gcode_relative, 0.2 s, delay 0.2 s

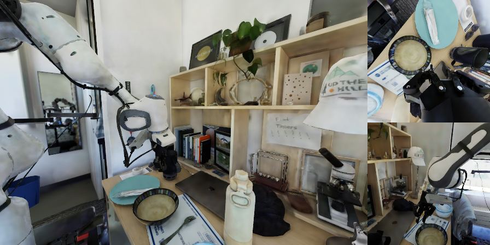R 465 35 194, 19 22 -96, 69 67 29, 36. Camera 161 -484 482, 65 75 -12, 76 -65 -1

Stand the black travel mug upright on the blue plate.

G91 G1 X13.5 Y16.5 Z7.5 A-1.3 B1.1 C-1.4 S36.0
